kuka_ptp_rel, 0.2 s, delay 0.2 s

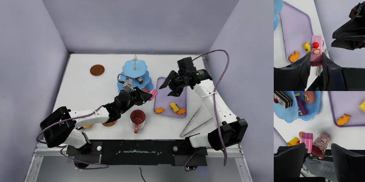R joints 17 79 79 -62 -12 52, 274 -154 218, 37 34 -86, -43 -76 -48, 59. L joints -55 82 39 33 -10 -59, 254 -60 197, 70 -69 -16, -29 -48 83, 23. Camera -165 19 933, 52 -1 -86, 0 -100 2

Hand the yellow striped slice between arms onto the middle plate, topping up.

R: PTP_REL {A1 0.61, A2 8.41, A3 0.67, A4 1.46, A5 3.83, A6 -17.78}
R: GRIP(59.8)
L: PTP_REL {A1 14.07, A2 -5.66, A3 1.62, A4 -9.74, A5 16.02, A6 15.80}
L: GRIP(0.0)
